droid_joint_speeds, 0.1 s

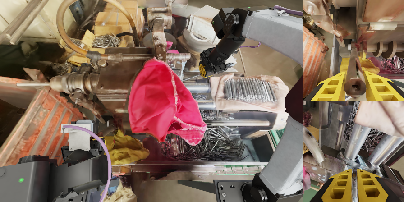R joints 10 122 103 -65 -9 79, 428 -207 85, 9 17 -98, -92 -36 -15, 4. L joints -75 53 26 -49 -42 -70, 149 190 81, 70 1 -72, 2 -100 1, 25. Camera 48 1 539, 48 1 -88, 1 -100 -1

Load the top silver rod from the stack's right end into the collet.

[0.05, 0.03, -0.01, 0.01, -0.02, 0.05, 1.00, 0.00, 0.00, 0.00, 0.00, 0.00, 0.00, 1.00]
